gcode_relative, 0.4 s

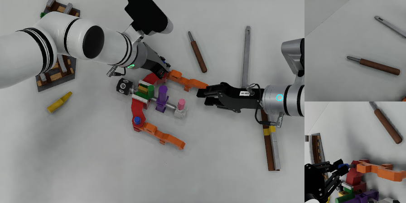R 388 -108 81, 27 74 -61, -22 -57 -79, 29. L 473 -12 75, 30 -42 -86, -81 -58 0, 13. Camera 110 14 790, 35 0 -93, 0 -100 0

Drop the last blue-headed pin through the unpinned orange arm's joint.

T1 G91 G1 X0.0 Y0.0 Z0.0 A0.0 B0.0 C0.0 S29.3
T2 G91 G1 X0.0 Y-0.1 Z-2.4 A0.0 B0.0 C0.0 S0.0
